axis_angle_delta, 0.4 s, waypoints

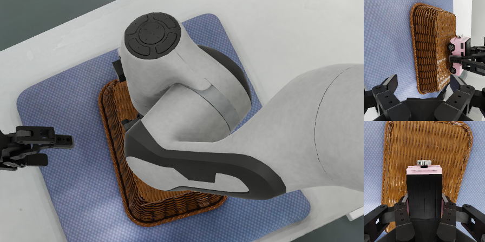R 411 -58 132, -2 -1 -100, 0 -100 1, 47. L 448 127 148, -20 -74 -64, -17 -62 77, 85. Camera 112 51 1054, 31 -14 -94, -42 -91 0

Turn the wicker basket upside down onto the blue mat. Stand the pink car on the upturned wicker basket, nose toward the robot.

right position: 0.7 0.6 -0.5; rotation: 0.38 -0.92 0.00 1.5; gripper: 7.2
left rotation: -0.17 -0.74 -0.65 0.1; gripper: 8.5
